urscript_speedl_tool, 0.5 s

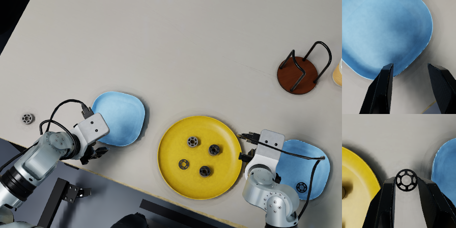R 202 958 196, 19 79 58, 96 -1 -30, 23. L -162 969 227, 47 84 27, 51 -1 -86, 40. Camera 1017, 0 96 29, 100 0 0

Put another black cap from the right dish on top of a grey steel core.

speedl(in_tool([-0.035, -0.166, -0.012, 0.31, 0.00, -0.41]), a=5) # right
rq_move(213) # right
speedl(in_tool([-0.140, -0.193, -0.080, 0.37, 0.11, -0.54]), a=5) # left
rq_move(130) # left
